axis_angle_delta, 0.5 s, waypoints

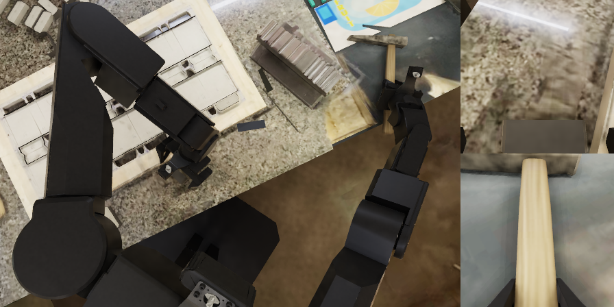R 720 -165 -8, 69 37 -62, 48 -88 1, 26. L 163 193 44, -67 9 -74, 14 99 0, 97. Camera 207 55 864, 9 6 -99, 56 -83 0

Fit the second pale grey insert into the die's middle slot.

right position: -0.1 -0.2 -0.2; rotation: 0.62 0.71 -0.33 0.4; gripper: 0.0
left position: -0.6 -2.5 -2.8; rotation: 0.85 -0.19 0.49 0.4; gripper: 9.7
